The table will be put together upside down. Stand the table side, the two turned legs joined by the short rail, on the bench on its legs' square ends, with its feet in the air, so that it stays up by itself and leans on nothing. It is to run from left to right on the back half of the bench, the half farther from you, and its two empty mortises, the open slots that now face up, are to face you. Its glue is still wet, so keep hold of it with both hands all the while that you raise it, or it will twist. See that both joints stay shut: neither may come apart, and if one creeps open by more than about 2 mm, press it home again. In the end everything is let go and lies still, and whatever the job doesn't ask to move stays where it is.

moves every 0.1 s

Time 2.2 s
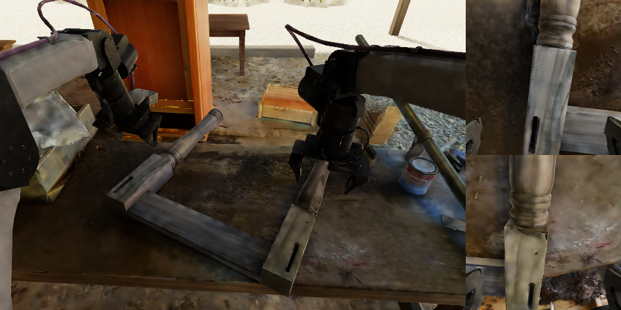C539 R545605355499600501593502464089 L443602393508597523594500467090

R482523503493508503500 L512526515495508502500
R484519504494507502500 L510522511495507501500
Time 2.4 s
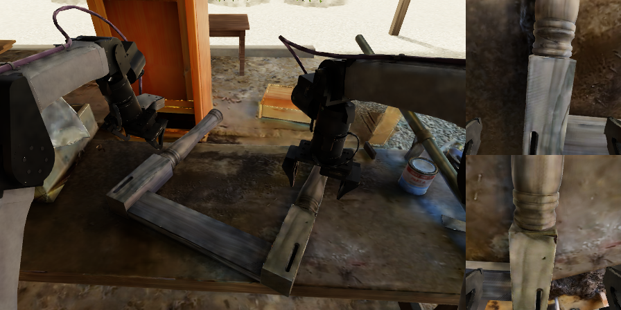C539 R543609355498600497592501461089 L445606395508597521593500464090

R488512503496505502500 L507515507497505501500
R490510502497504502500 L505514503497505501500
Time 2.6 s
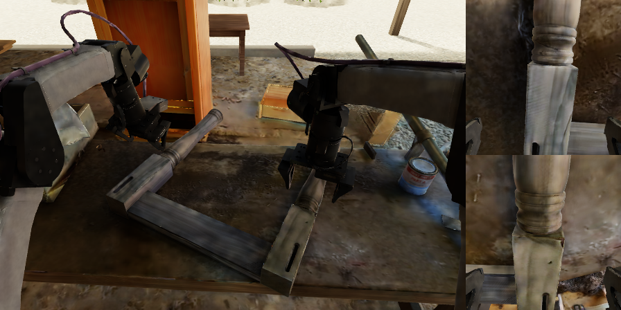C539 R541611356497600496591501459089 L445608397508598520593500462090

R493509500497503501500 L505513501497504501500
R494510499497503501500 L506515502497504501500
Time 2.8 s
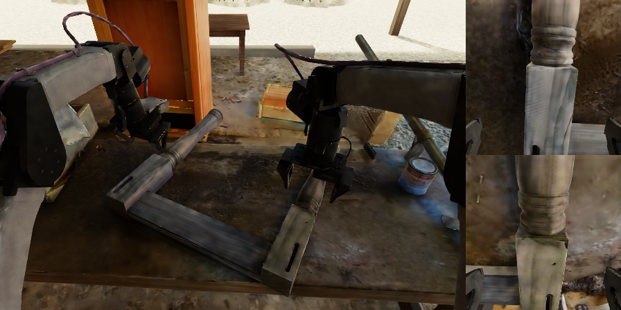C539 R541612356496600496591502458089 L446609397508598520592501461090

R495512498496502500500 L506515502497504500500
R495512497496502500500 L505514502497504500500
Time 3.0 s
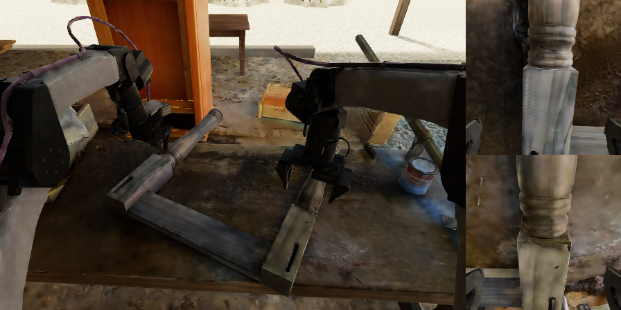C539 R540613357496600496590502457089 L446612398508598518592500460090

R496513496495502500500 L505512503498504500500
R496513495495502500500 L505511504498504500500
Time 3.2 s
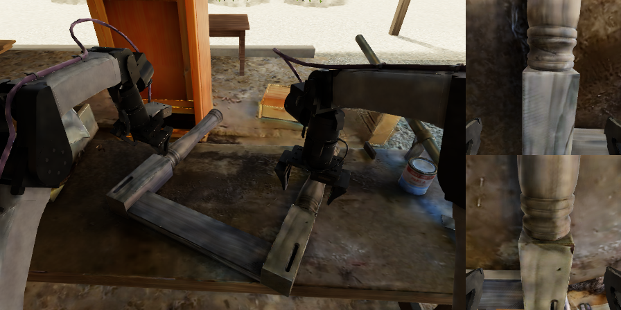C539 R540614357495600495590502456089 L446613398508598518591500459090

R497513495495502500500 L505511503498504500500
R498510494495501500500 L505509501498503500500
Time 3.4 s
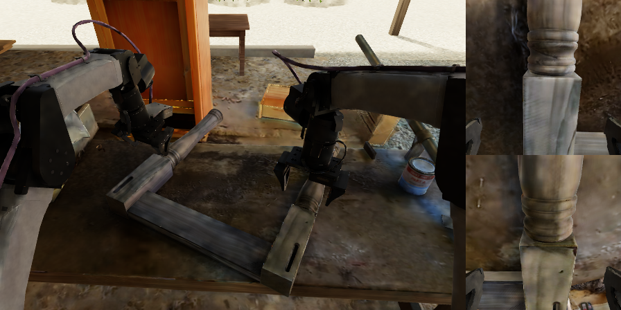C539 R539615357495600494589502455089 L446614399508598518591501459090

R498509494495501499500 L504507499498503500500
R499507494496501499500 L504505499498502500500
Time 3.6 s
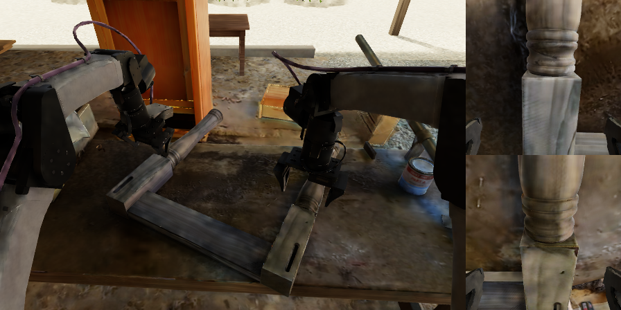C539 R539615357494600494589502455089 L446614399507598518591501458090

R500507494496501499500 L504505499
R499506494496500499500 L504505499
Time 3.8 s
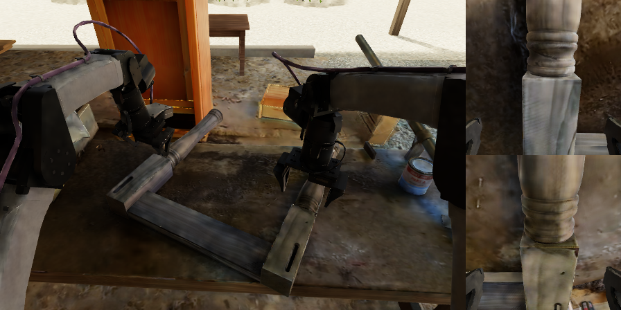C539 R539615357494600494589502455089 L447614399508598518591501458090

R499506494496500499500 L503505498498502500500
R500506494496500499500 L503506498498502500500
R500506494496500499500 L503506498498502500500
R500506494496500499500 L503506498498502500500
R500506494496500499500 L503506498498502500500
R500505494496500499500 L503506498498502500500
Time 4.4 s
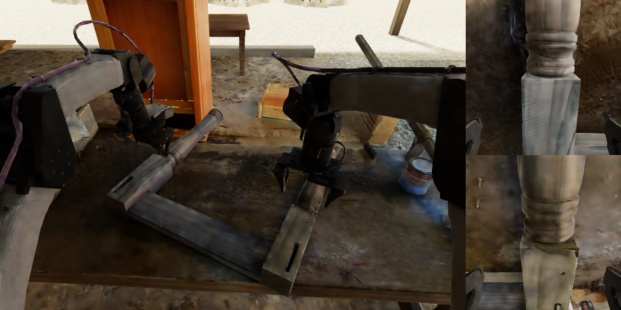C539 R539616357494600493589502455089 L447614399508598518591501458090

R500505494496500499500 L503506498
R500503494497500499500 L502504498
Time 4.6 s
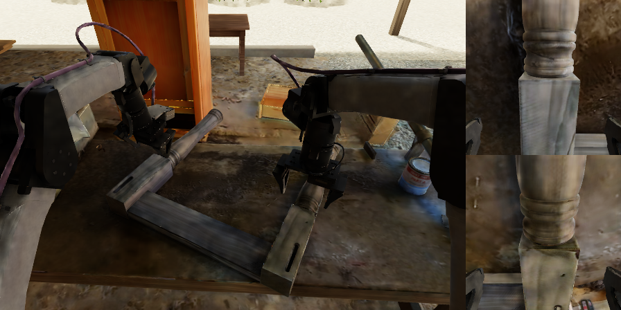C539 R539617357495600493589502455089 L447615399507598517590501457090

R500501494 L501502499
R500501495
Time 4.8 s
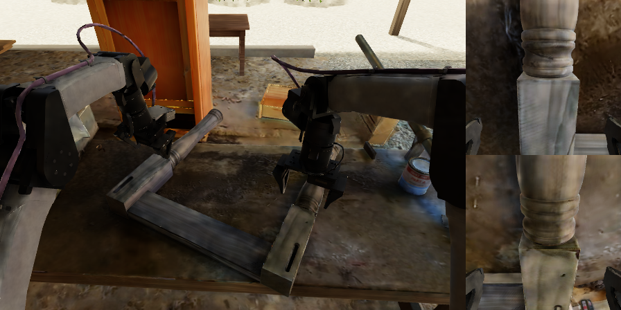C539 R539617357495600493589502455089 L447616399507598516590500457090

R500501495
R501501495
R501501495
R501501495
R501501495
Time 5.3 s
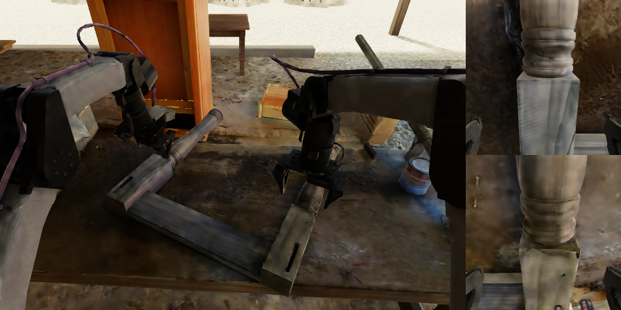C539 R539617357495600492589502455089 L447615399507598516590500457090

R501501495
R500501495
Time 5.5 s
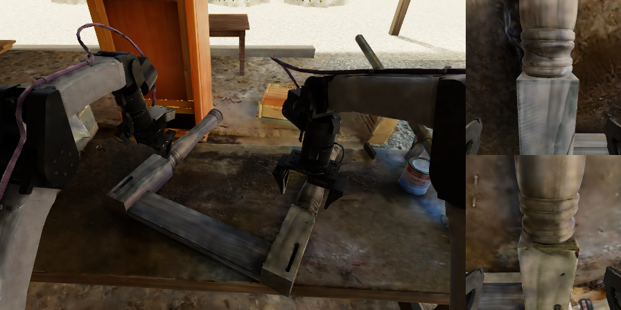C539 R539617356495600492589501455089 L447615399508598516590500457090

R500501496
R500501497
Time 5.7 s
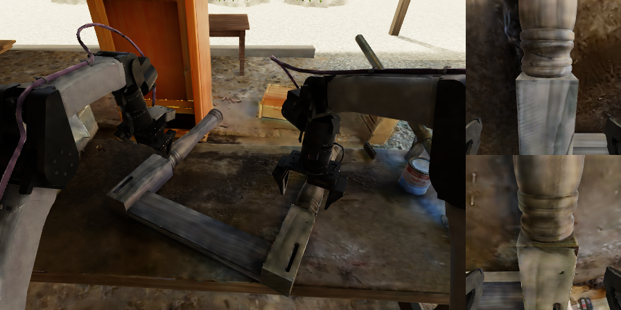C539 R539617356495600491589501455089 L447615399508598516590500456090

R500501498
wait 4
R500514497 L502513502
